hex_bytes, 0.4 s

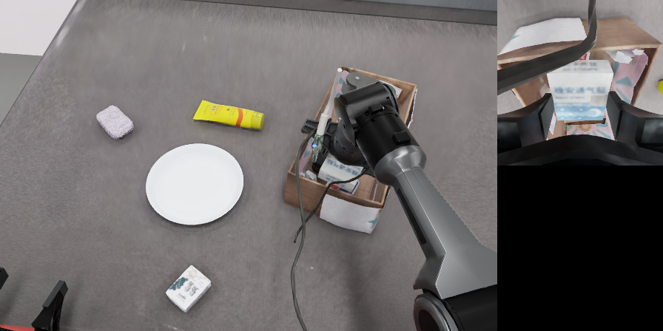R 171 581 438, 12 92 37, -88 -7 47, 64. L -312 579 220, 20 8 98, -98 -6 20, 86. Camera 704, 0 81 59, 100 0 0

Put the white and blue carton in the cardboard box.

8897F992389786F867482800800800800800800000
